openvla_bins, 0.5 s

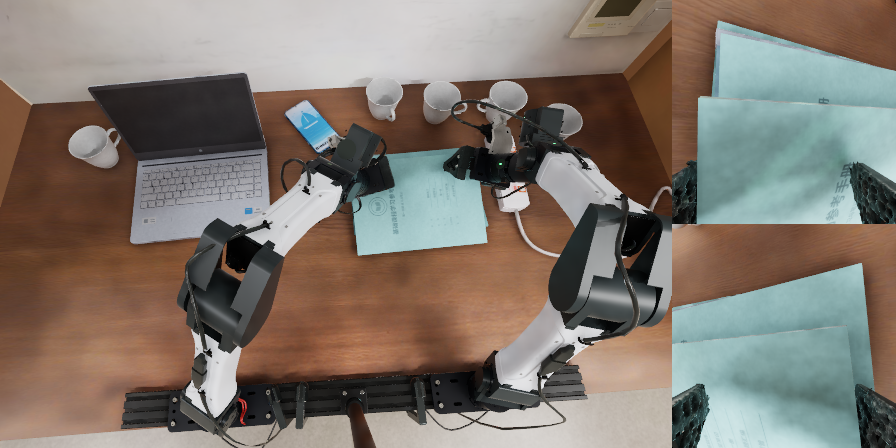R 286 -123 811, -41 -11 91, 90 14 42, 84. L 72 -96 808, 34 -11 93, 90 -26 -36, 84. Camera 789, -1 -36 -93

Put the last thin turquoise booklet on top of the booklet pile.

135 114 138 128 134 129 235 125 116 140 127 123 127 236
